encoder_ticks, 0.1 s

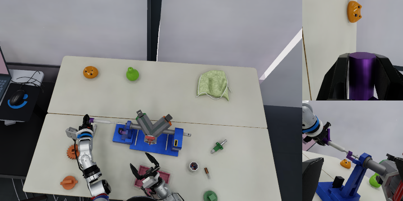R joints -10 -12 37 -1 -19 -31 -7, 253 44 150, 66 66 37, 50 -75 43, 81. L joints -46 20 38 21 -85 18 34, 442 310 134, 93 21 -30, 31 -1 95, 22. Camera 39 -18 1109, 47 3 -88, 6 -100 0
1940,1909,2469,2037,1826,1694,1967,81,1524,2271,2476,2291,1081,2255,2431,22

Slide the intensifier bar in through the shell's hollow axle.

1940,1909,2469,2037,1826,1694,1967,82,1533,2247,2465,2250,1087,2244,2439,0
